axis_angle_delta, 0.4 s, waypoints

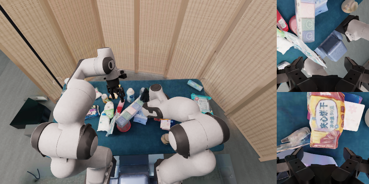R 397 -134 134, -3 -12 -99, -100 -7 4, 85. L 343 138 381, -49 -22 -84, -46 -75 47, 85. Camera -112 -15 1210, 53 3 -84, 8 -100 2

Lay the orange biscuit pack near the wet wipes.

right position: -0.1 -0.4 -5.7; rotation: -0.93 -0.34 0.13 1.8; gripper: 8.5
left position: -0.1 0.0 -0.1; rotation: 0.75 0.57 0.33 0.6
